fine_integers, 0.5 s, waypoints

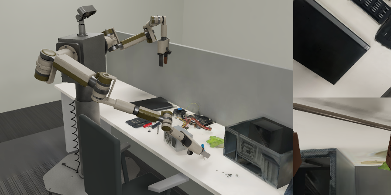R 814 -155 34, 60 49 -63, -63 78 0, 63. L 410 367 385, 0 -1 -100, -3 -100 1, 84. Camera 1030 -1678 907, -32 88 -34, 94 34 0
81399,-15491,3434,-7619,21518,3593,6313,40990,36718,38464,31331,-428,48,8400

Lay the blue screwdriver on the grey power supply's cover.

81484,-15318,2543,-7594,21530,3640,6133,41017,36736,38468,31337,-423,62,8400
